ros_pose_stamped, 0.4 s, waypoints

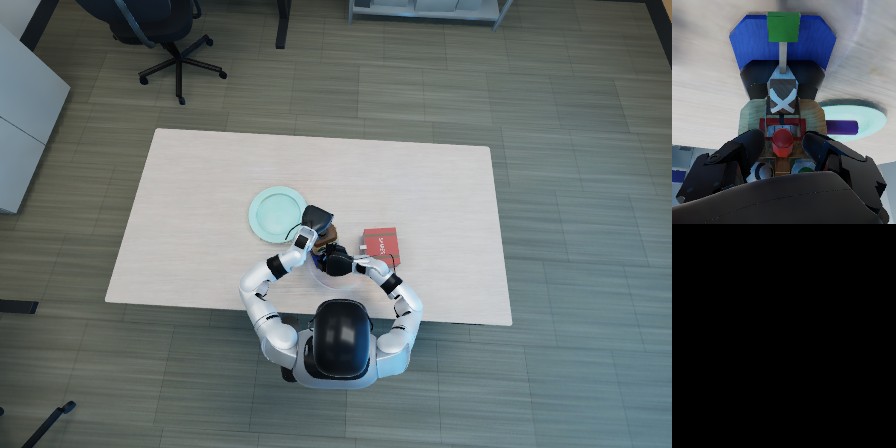R 299 45 122, 63 35 -69, -48 88 0, 32, tips -10 63 130, -11 101 129, -47 41 57. L 356 75 199, 0 -1 -100, 84 -54 0, 42, tips 5 59 124, 5 109 130, 45 46 56. Camera 65 16 1132, 32 1 -95, 8 -100 1
right_pose: {position: {x: 0.2989, y: 0.0447, z: 0.1221}, orientation: {x: -0.229, y: 0.891, z: 0.098, w: 0.380}}
right_gripper: {position: 0.0316}
right_thumb: {thumb_x: -0.0096, thumb_y: 0.0634, thumb_z: 0.1302}
right_index: {index_x: -0.0110, index_y: 0.1009, index_z: 0.1293}
right_middle: {middle_x: -0.0473, middle_y: 0.0407, middle_z: 0.0572}
left_pose: {position: {x: 0.3563, y: 0.0749, z: 0.1992}, orientation: {x: 0.878, y: 0.479, z: -0.002, w: 0.004}}
left_gripper: {position: 0.0422}
left_thumb: {thumb_x: 0.0048, thumb_y: 0.0586, thumb_z: 0.1237}
left_index: {index_x: 0.0047, index_y: 0.1092, index_z: 0.1304}
left_middle: {middle_x: 0.0450, middle_y: 0.0461, middle_z: 0.0562}

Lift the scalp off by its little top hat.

right_pose: {position: {x: 0.2989, y: 0.0446, z: 0.1221}, orientation: {x: -0.229, y: 0.890, z: 0.098, w: 0.381}}
right_gripper: {position: 0.0285}
right_thumb: {thumb_x: -0.0096, thumb_y: 0.0632, thumb_z: 0.1302}
right_index: {index_x: -0.0111, index_y: 0.1011, index_z: 0.1294}
left_pose: {position: {x: 0.3551, y: 0.0747, z: 0.1970}, orientation: {x: 0.878, y: 0.478, z: -0.001, w: 0.003}}
left_gripper: {position: 0.0492}
left_thumb: {thumb_x: 0.0046, thumb_y: 0.0594, thumb_z: 0.1236}
left_index: {index_x: 0.0045, index_y: 0.1084, index_z: 0.1302}
